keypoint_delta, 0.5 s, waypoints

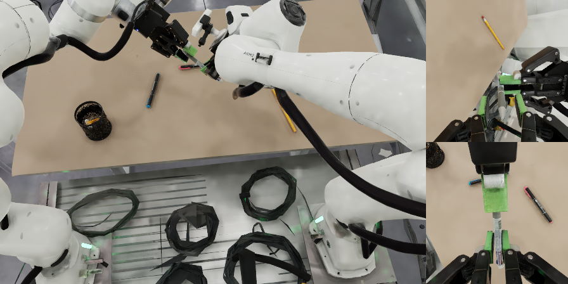R -31 815 638, -52 82 23, 40 -1 92, 10. L -82 789 661, 75 57 -33, 53 -82 -22, 36. Camera 1001, -2 89 45, 100 2 0

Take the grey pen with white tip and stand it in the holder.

R500500500504500509496500491 L500500499481529508518471492
